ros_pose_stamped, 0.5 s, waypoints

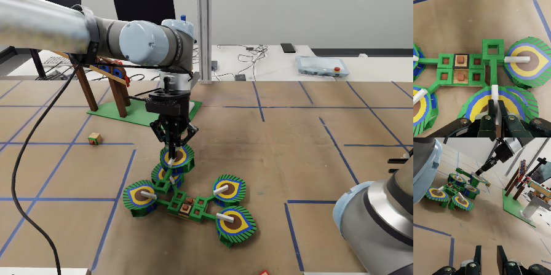R 295 -458 178, 30 91 -30, 87 -12 48, 20. L 372 70 135, -38 8 -92, 27 96 -3, 7. Camera -67 -31 587, 74 2 -67, 2 -100 -1
right_pose: {position: {x: 0.2949, y: -0.4584, z: 0.1778}, orientation: {x: -0.506, y: -0.628, z: -0.554, w: 0.209}}
right_gripper: {position: 0.0202}
left_pose: {position: {x: 0.3722, y: 0.0695, z: 0.1351}, orientation: {x: -0.136, y: -0.970, z: -0.014, w: 0.200}}
left_gripper: {position: 0.0066}

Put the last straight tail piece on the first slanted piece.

right_gripper: {position: 0.0206}
left_pose: {position: {x: 0.3803, y: 0.0011, z: 0.1036}, orientation: {x: -0.143, y: -0.967, z: -0.034, w: 0.208}}
left_gripper: {position: 0.0002}
